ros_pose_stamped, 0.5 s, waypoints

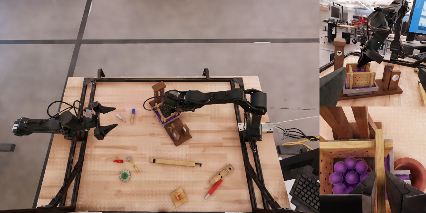R 153 -53 102, 43 25 -87, 50 -86 0, 8. L 37 227 221, 23 -97 5, -97 -23 12, 80. Camera -298 5 1043, 43 1 -90, 1 -100 -1
right_pose: {position: {x: 0.1531, y: -0.0531, z: 0.1015}, orientation: {x: -0.933, y: -0.252, z: -0.249, w: 0.068}}
right_gripper: {position: 0.0079}
left_pose: {position: {x: 0.0366, y: 0.2265, z: 0.2209}, orientation: {x: 0.565, y: -0.393, z: 0.543, w: 0.482}}
left_gripper: {position: 0.0798}

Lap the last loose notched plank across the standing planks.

right_pose: {position: {x: 0.1534, y: -0.0534, z: 0.0945}, orientation: {x: -0.934, y: -0.251, z: -0.247, w: 0.065}}
right_gripper: {position: 0.0000}
left_pose: {position: {x: 0.0366, y: 0.2265, z: 0.2208}, orientation: {x: 0.565, y: -0.393, z: 0.543, w: 0.482}}
